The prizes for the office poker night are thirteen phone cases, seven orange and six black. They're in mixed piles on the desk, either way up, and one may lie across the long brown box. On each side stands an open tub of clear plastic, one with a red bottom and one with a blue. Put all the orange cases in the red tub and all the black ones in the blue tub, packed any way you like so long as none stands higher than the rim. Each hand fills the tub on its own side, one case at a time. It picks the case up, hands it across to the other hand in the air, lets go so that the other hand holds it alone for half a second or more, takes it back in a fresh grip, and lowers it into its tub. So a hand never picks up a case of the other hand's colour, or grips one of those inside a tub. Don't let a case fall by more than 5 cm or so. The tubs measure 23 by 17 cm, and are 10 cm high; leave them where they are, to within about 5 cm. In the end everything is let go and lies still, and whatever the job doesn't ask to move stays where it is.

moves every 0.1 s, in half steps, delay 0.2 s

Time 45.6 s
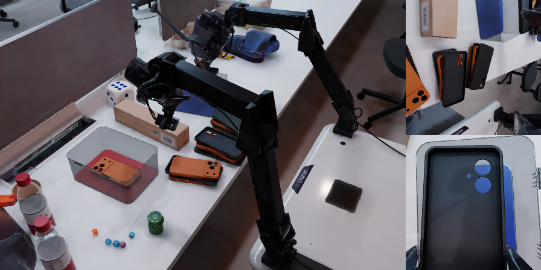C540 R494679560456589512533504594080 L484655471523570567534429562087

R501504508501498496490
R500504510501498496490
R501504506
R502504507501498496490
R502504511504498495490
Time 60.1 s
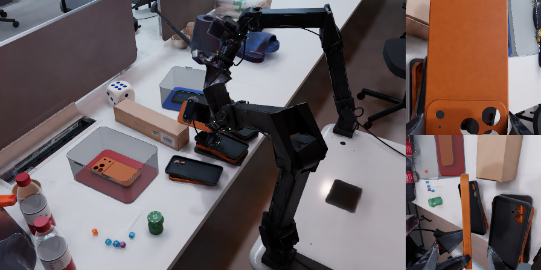C540 R502666507454571447537570561045 L505682487487563576533431564075

L502488507504504501490
L504488508504504501490
L502488507506504499490
L504488505504504501490
L505488506504504501490
L504488508504504501490
L504488508504504501490
R491516488500498500488 L502492504503502500490
R481530478499498502488 L500496500502500501490
R479536472499496502494 L502496501
R479538474 L502494504
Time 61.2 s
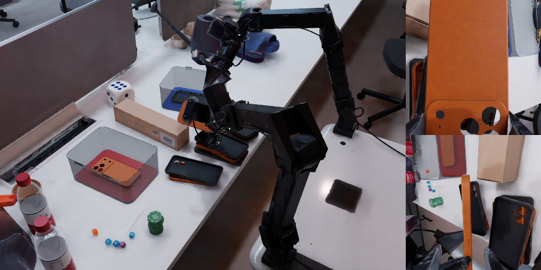C540 R501668505453570446535571561034 L505682487486564576533431564075

R480534480497500500500 L504490505
R482530481 L504490505
R487522488 L504490505
R488518489 L504490505
R489518492 L504490505
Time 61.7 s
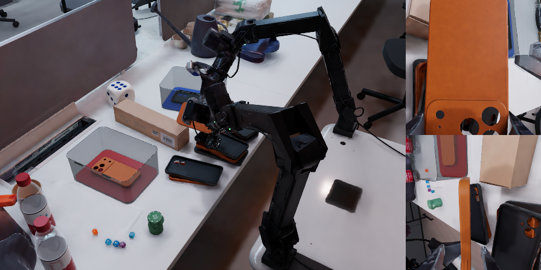C540 R497674500453569445534572561034 L505682486485564575533431565075

R490522490 L504490505
R490522490 L504490505
R492518494 L504490505
R492518494 L502492504
R492520494 L502494504
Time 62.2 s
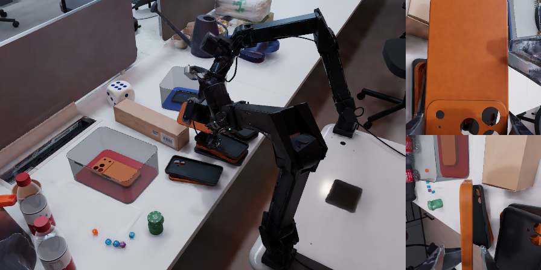C540 R495676498453568444533573560034 L505682487486564576533431564075

R494518495 L500494503
R496514499502500497466 L500494503
R497510500501502498466 L500496503
R497510500501502498481 L500494503
R498506499501500498490 L503494502
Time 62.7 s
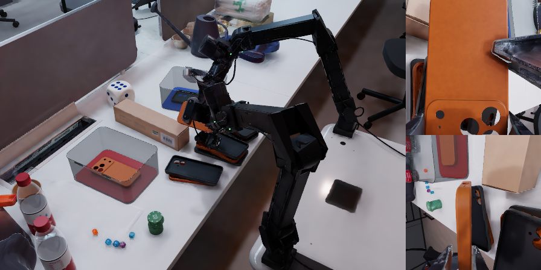C540 R494678498453569444534572560011 L505682487486564576533431564075

R498504499501500498490 L502494504
R498504499501500498490 L502494504
R499504502 L502494504503502500514
R500502503 L503494502501502498514
L503496502501502498510
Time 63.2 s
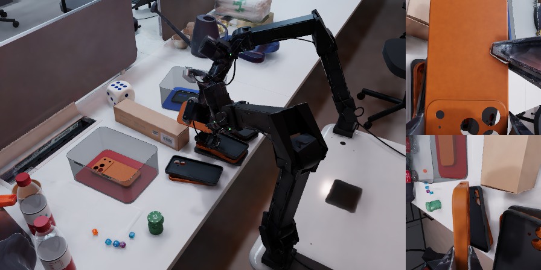C540 R494678498453568444534572560011 L505682487486563576533431564077

L502496501
hold
hold
hold
R500504500
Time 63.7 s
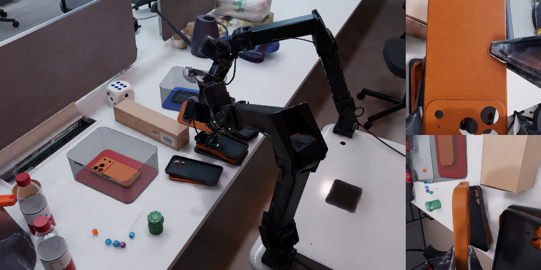C540 R495678498454569444534572560010 L506681487487563576533430563087

hold
hold
hold
L489502504
L480502510
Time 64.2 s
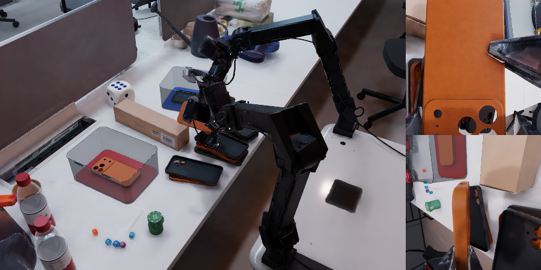C540 R495678498454569444534572560010 L506681487487563576533430563087

L479506512
L482506511499500502500
L490504507
L495502504
L498502503499500502474
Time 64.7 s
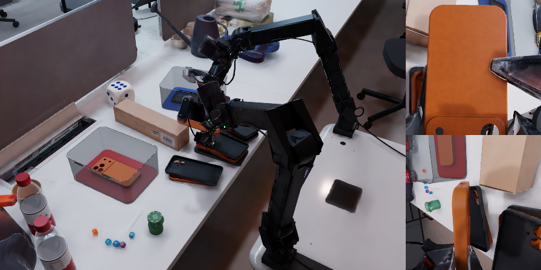C540 R495678498454569444534572560010 L502682489487563576532430564087

L498502503500500500474
L499502502500500500486
L500502503502500501487
L500502503502500501487
L500502503502500501487
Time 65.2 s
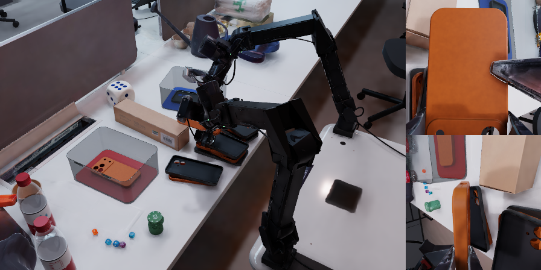C540 R494678498454569444534572561010 L501682489486564576532430564075

R498500499500500500540
R500500500500500500540
R500500500500500500530
R499498502500502500510
R509484514500502500540 L488486496493500502490
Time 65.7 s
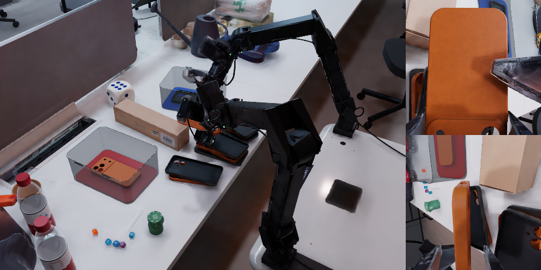C540 R494678498454569444534572561049 L501682489486563576533430564075

R520468527500500500539 L474474491485500506490
R532464527507502500524 L453482480480500510490
R537466520512504501505 L437502468476502509490
R539474514517504500500 L430512463473502510490
R530488510513504500500 L452508471480502507490
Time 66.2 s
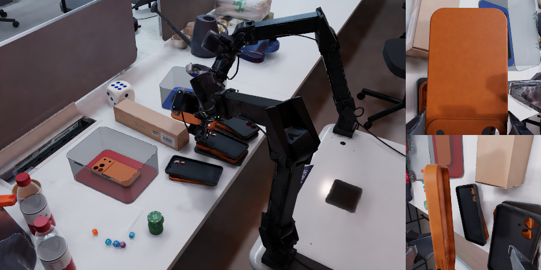C540 R499673502453571448535569563087 L493678487483569570536438570075

R521498506513504500500 L455510474481504506490
R517506498513506500500 L443512470480504507490
R516508492516506499500 L431514466476502509490
R509502494512506501500 L450510473482502507490
R516512489522510501500 L458510476484502505490
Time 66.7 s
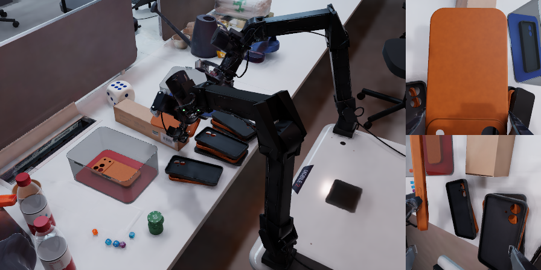C540 R505674501453577457538561569087 L478679480478578559539452578075

R524524481533514500500 L452510474481502506490
R530530473540514500500 L444512471480502507490
R528532476539516502500 L444512468480502507490
R528530483540518503500 L444510468480502507490
R528530483542520501500 L444510468480502507490
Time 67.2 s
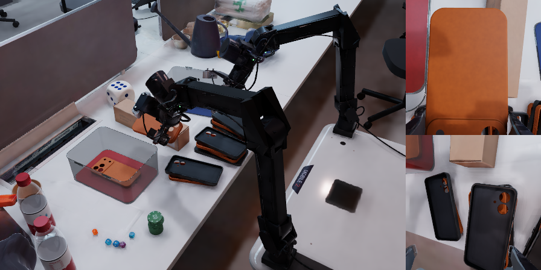C540 R512681495453586481543542580087 L465681475474583549542464583075

R528528483542520501500 L444512468480502507490
R528530483540520500500 L446512469479502504490
R530536487538518499500 L440512467478502506490
R529534492536516499500 L435512464477502508490
R521522498527514500500 L448512469480502507490
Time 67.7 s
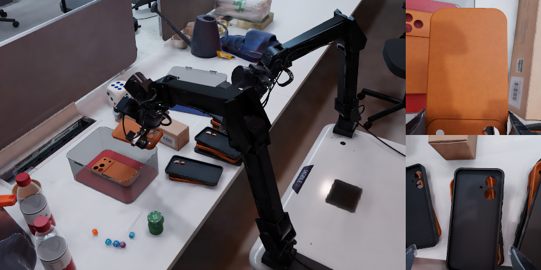C540 R519689487453587515551513585087 L449683469469588536545481587075

R516522502523514500500 L451522468479502504490
R513526502522512501500 L446530469479502504490
R509520502519510502500 L456528472482502504490
R505514506512508501500 L468538476485502504490
R503510510509506502500 L476546485490502503490
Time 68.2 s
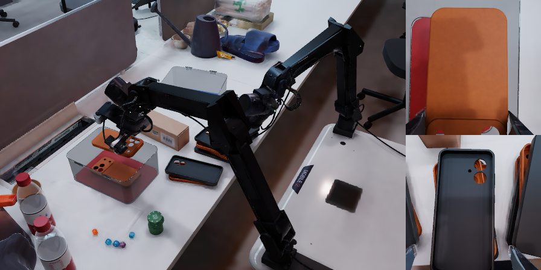C540 R523695484455584530556500583087 L437688463465590524546494589075

R500512510508504503500 L483564490493502502490
R501518508506504502500 L492574491
R500518507505504504500 L494574495
R498510509505504504500 L494552498
R498502509505504504500 L494532498
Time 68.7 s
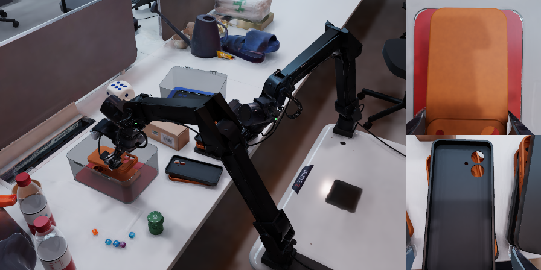C540 R524700484455583532557498582087 L434704461465591521547498588075

R498498509 L497512498
R498498509 L498506496
R498498509 L499504494498498499514
R498498509 L499502494498498499514
R498496509 L501502496498498499510
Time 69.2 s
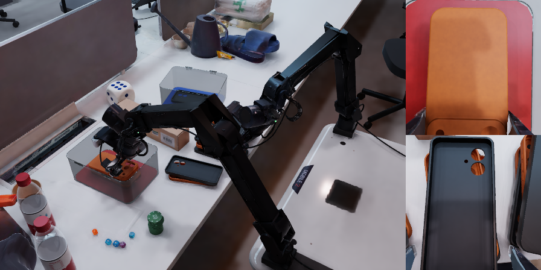C540 R524700484455583533557499582087 L434707461464591521547498588077

R498496509 L501502496
R500498507 L501474496
R500498507 L501444496
R500498507 L504428495
R500498507 L506432492
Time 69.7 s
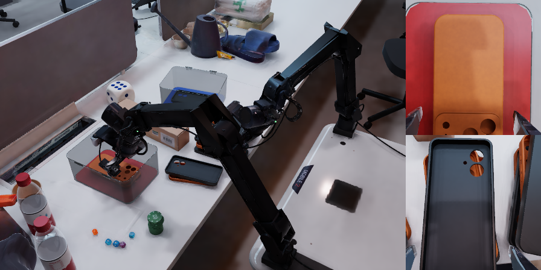C540 R523700484455583533557498582087 L433703461463591521547498588087

R500498507 L508442493
R501498506 L509456492
R502500504 L509464492
L508480493
L506484495
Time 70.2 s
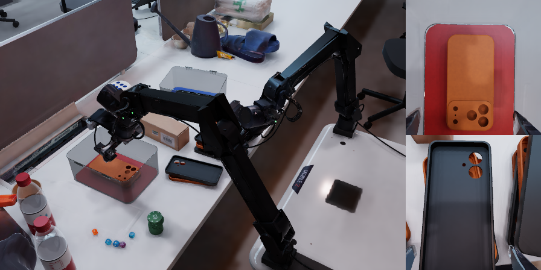C540 R523700485454582535558498581087 L433690461463590521547498588087

L506482495
L504482495
L506486495
L506488495
L506490495
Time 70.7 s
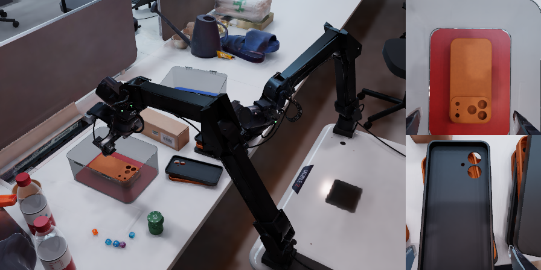C540 R523700485454582535558498581087 L433685461463590522547498588087

L505492494
L505498494
L504502495
L504504495
L504504495
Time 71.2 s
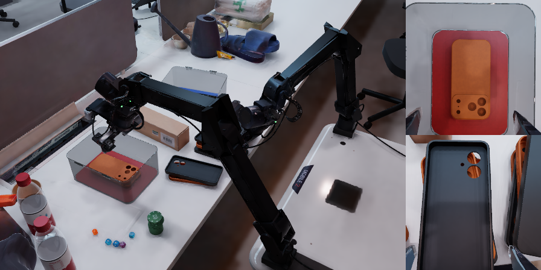C540 R523700485455582535558497581087 L433682461463590522547498588087

L504504495
L504502495
L504502495
L502502497
L502502497
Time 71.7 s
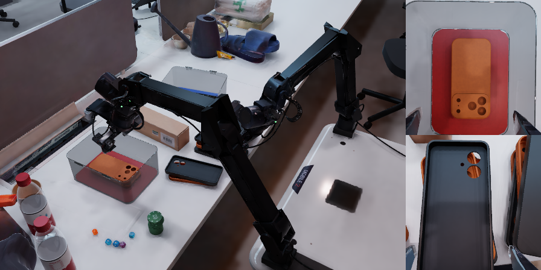C540 R523700485455582535558497581087 L433683461463591521547498588087

L502502497
L502502497
L502502497
L502502497
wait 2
R494502498
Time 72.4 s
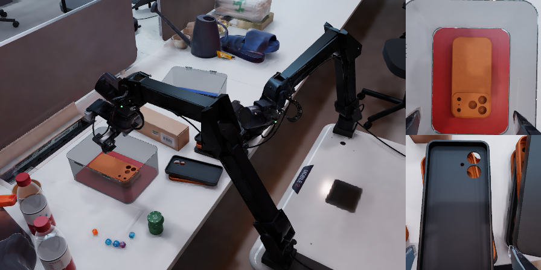C540 R523700485455582535558498581087 L433683461464591521547499588087

R491506496499500502500
R491506496
R488508493
R486512492498498503500
R488508493
R494504495
R498504496
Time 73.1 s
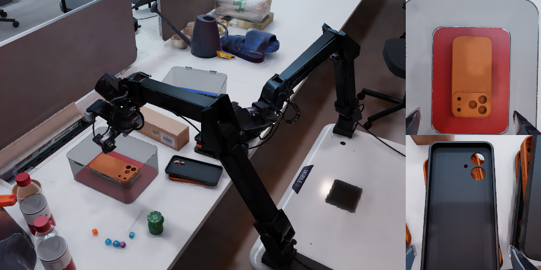C540 R521701485453581534559500581087 L433683461464591521547499588087

R498506496
R498504496
R498504496
R498504496
R500504497
R500504497
R498504496
R500504497
R500504497
R500504497
R500504497
R500510497 L517494508504502495500
R500516497 L534490515508504489500
R500520497 L551484526515506484500
R500520497 L559480531520506480500
R500512497 L562478531521506478500
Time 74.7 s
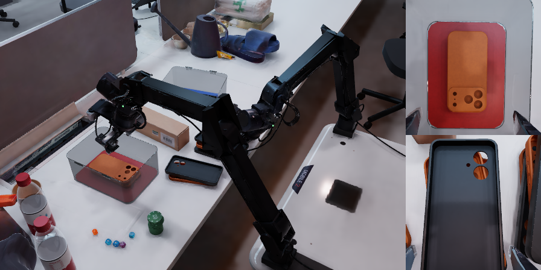C540 R521704484453581534558500581087 L439681463471592526548491587087

R500506497 L563478532518506479500
R500502497498498499480 L563480532518506479500
R500502497498498499480 L563480532520506477500
R500488497498500499487 L562480531520504477500
R500472497498500499487 L562478531520504477500
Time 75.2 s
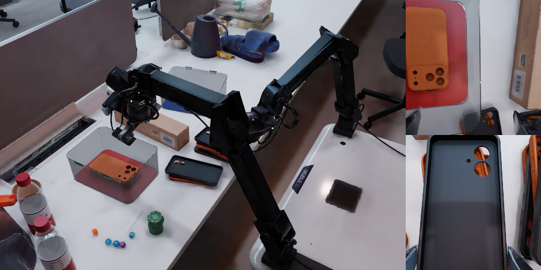C540 R521705484453581534558500582081 L452677469485591538548473583087

R496446499493498502487 L565478533521506478500
R492428504487498508490 L565478533521506478500
R482436507475496516490 L562476534520506480500
R476456509468494519490 L559476534520506480500
R471470508463494520490 L556476532520506480500
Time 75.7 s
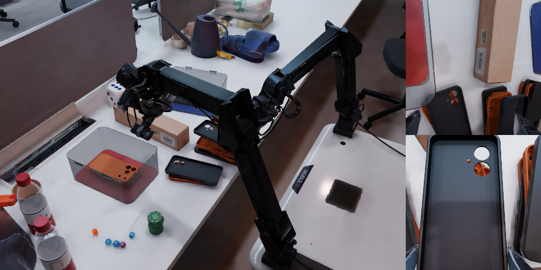C540 R520694485448581528557508582081 L466673476502586551544454577087

R469468504460492523490 L554478531520506480500
R469464502461492526490 L547480528518504483460
R466462502461492526490 L539480524515504486460
R466462502460490527490 L536482522514504488472
R469462502462490527490 L533484520514504488491
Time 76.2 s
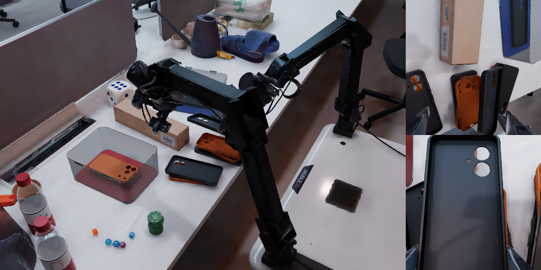C540 R513688490434575502551542575081 L478669481515578560538439569050

R476468495473492520490 L524488515510504493500
R479470492478492516490 L516488512509502494500
R482472494478494516490 L514490511508502496500
R482472497478494516490 L513490512508504496500
R485476496484496511490 L510492510507504498500
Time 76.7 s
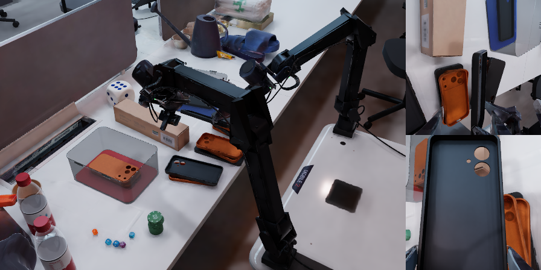C540 R509685491427567488543559568081 L482668483519575564535434567045

R489478494487496510490 L513490510506502495500
R490478493487494510490 L514490511506502495500
R490478493488496509490 L514490511508504496500
R493480492491496508490 L514490511508504496500
R495484494494498505490 L516488512509504494500
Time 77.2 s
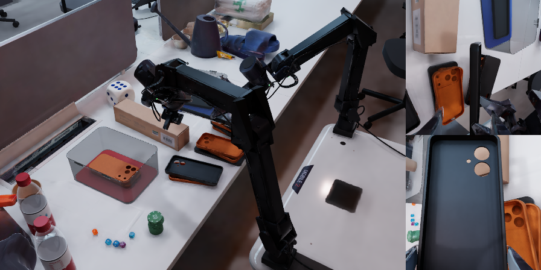C540 R507683492424562482540567563081 L484667484521573565534432565045

R496486492494498505490 L513490510508502496500
R496486492496498505490 L508492506505502496500
R495486494496496505490 L505492506
R495486494496496505490 L505492506
R496486492496496505490 L505494506
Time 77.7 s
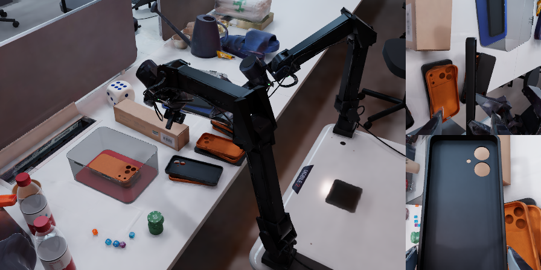C540 R507683492423562482539567562081 L486666485522571567533430563045

R496486492496496505490 L505496504
R496486492496496505490 L505496504
R496486492496496505490 L505498504
R496486492496496505490 L503498502
R496486492496496505490 L503498502
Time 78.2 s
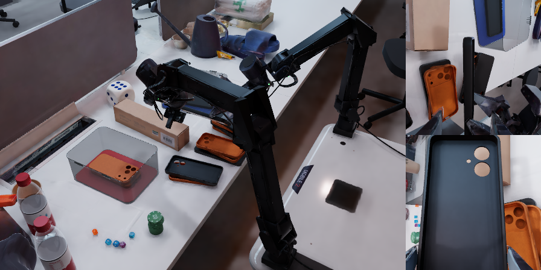C540 R507683492423561481539568562081 L486666485523571567533430563045

R496488495 L503498502
R497490498 L503498502
R498494499 L503498502
R498496499 L502500504
R498496499
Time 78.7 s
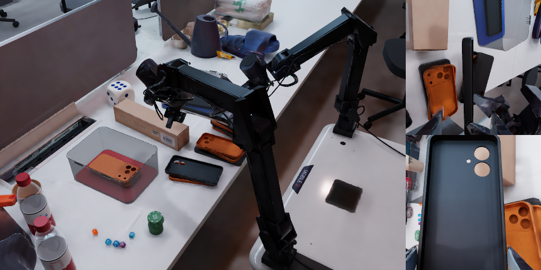C540 R507682492423560480537569562081 L486666485523570567533429563045

R498496499
R498496499
R498496499
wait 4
L503512510500500500488
R500500500 L507524518500498500488
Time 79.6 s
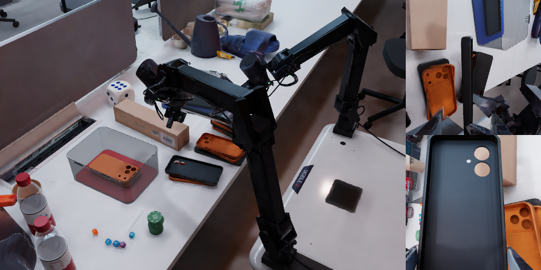C540 R507681492423560480537569562081 L486666486524570567533429562045

L509532522498498499494
L506532522
L503530520
L501530518
L499520512
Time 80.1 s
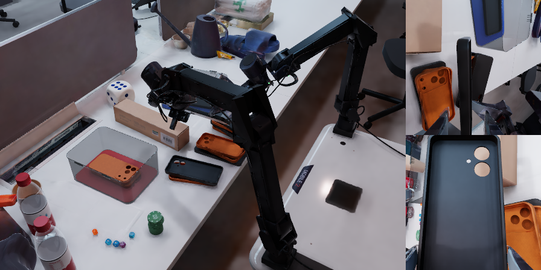C540 R507681491422560479537569562081 L489672491525569568533428561034

L498514509497496500500
L500514507
L501518508
L500518507
L498512503
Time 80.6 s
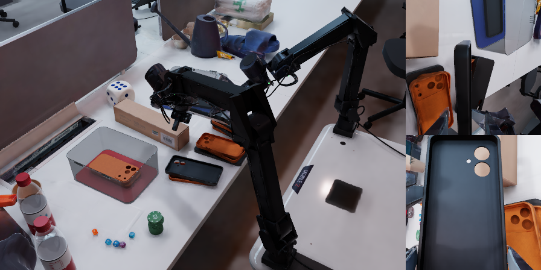C540 R507681491422560479537569562081 L490674494525569568532428562034

L499512504
L500514507
L499512504497496500465
L497508500497496500465
L495506496498498503481
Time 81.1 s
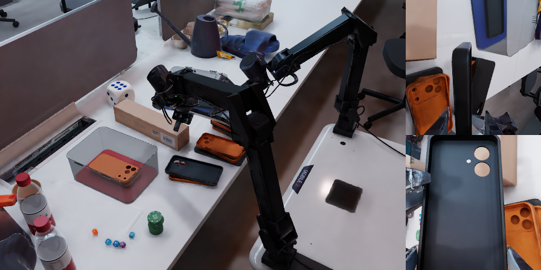C540 R507681491422560479537569562081 L490676495524569568532428562019

L498502499499498502488
L498502499499498502488
L498502499499498502488
R500502497500500500514 L495500496
R500500497500500500508 L495498494
R500500500500500500506 L495498494
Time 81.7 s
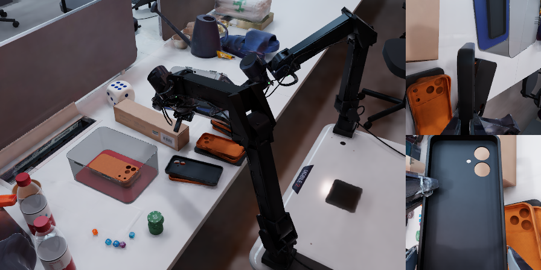C540 R507681492422560480537569562082 L490677495524570567532429563012

L496498495
L498498496
L498498496
L498498496
L498498496
L498498496
L498498496
L498498496
L498496496
hold
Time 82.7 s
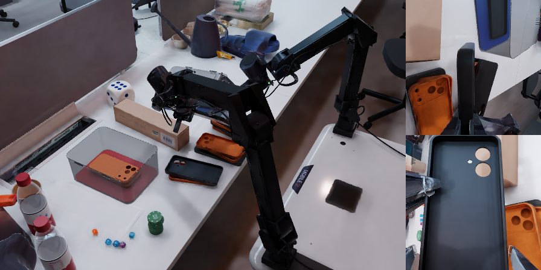C540 R507681491422559479537570562087 L490677495523570567532429563012

hold
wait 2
R493502502498498499500
R488502503495494496500
R483502502495490494500
R482502504493488492500
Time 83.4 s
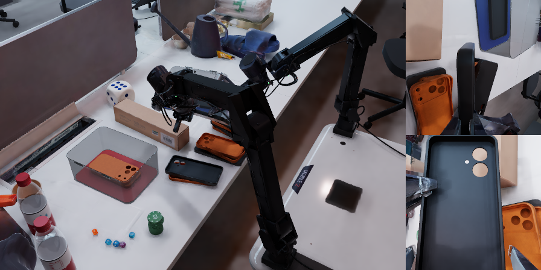C540 R505681492423560477537570561087 L489677494523571567532429563012

R486504502495488494500
R490504497495490494500
R496504495498494496480
R498502496498496499480
R501504496498498499487
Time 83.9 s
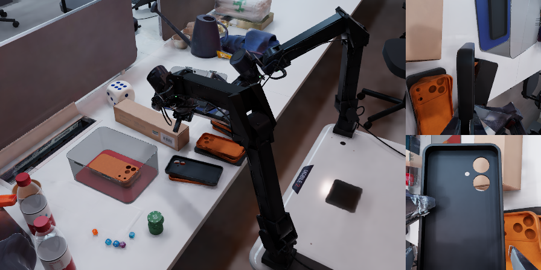C540 R502681493427562472536571561081 L489677494523571567532430563012

R501504496498498499488
R500502497498498499488
R500504497 L500500500500500500538
R500504497 L500500500500500500538
R500502497 L500500500500500500529
R501500496 L500500500500500500509
R497486508507496498490 L495484484500500500540
